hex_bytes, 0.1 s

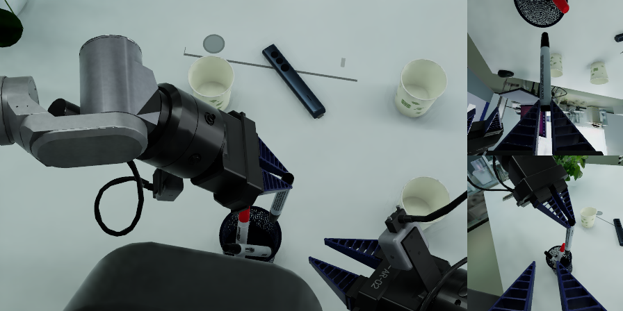R 108 863 201, -76 41 50, 62 25 74, 32. L 63 883 299, 63 78 -5, -8 13 99, 16. Camera 1140, 0 94 35, 100 0 0

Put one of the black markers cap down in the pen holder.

800800800800800800B1A7EE7F480C7D2836836FFF
